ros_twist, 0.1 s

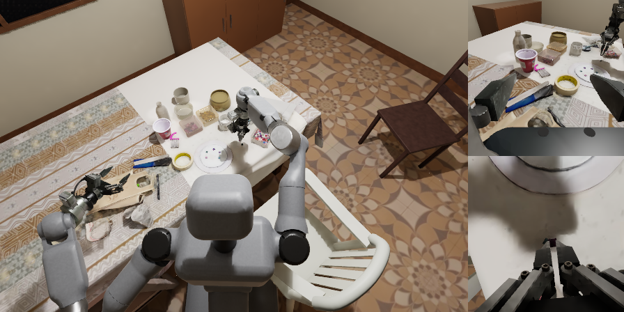R 627 -42 49, -6 8 -99, 78 62 0, 9. L 301 452 265, 89 -38 -27, -38 -92 4, 88. Camera -186 -44 1168, 53 3 -85, 3 -100 -1

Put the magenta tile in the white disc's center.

right_twist: {linear: {x: -0.115, y: 0.216, z: 0.014}, angular: {x: 0.08, y: 0.03, z: -0.42}}
right_gripper: {position: 0.004}
left_twist: {linear: {x: 0.000, y: 0.000, z: 0.000}, angular: {x: 0.00, y: 0.00, z: 0.00}}
left_gripper: {position: 0.088}
